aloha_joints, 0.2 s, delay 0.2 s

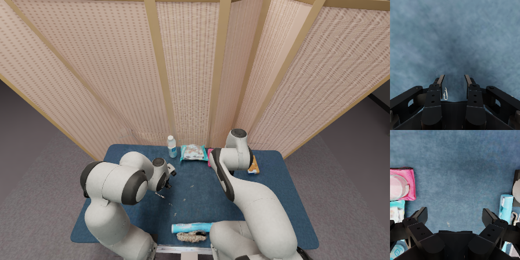R joints -1 -40 1 -153 0 113 45, 337 -253 324, 1 -1 -100, -100 -1 -1, 85. L joints -24 7 6 -161 -5 167 -14, 352 143 47, 0 -1 -100, -70 -71 1, 30. Camera -119 -44 1171, 67 -2 -74, -1 -100 2
[-0.414, 0.116, 0.103, -2.811, -0.081, 2.920, -0.237, 0.35, -0.016, -0.691, 0.015, -2.667, -0.005, 1.980, 0.780, 1.00]

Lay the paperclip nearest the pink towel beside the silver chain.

[-0.527, 0.135, 0.038, -2.712, -0.014, 2.842, -0.362, 0.35, -0.016, -0.691, 0.015, -2.667, -0.005, 1.980, 0.780, 1.00]
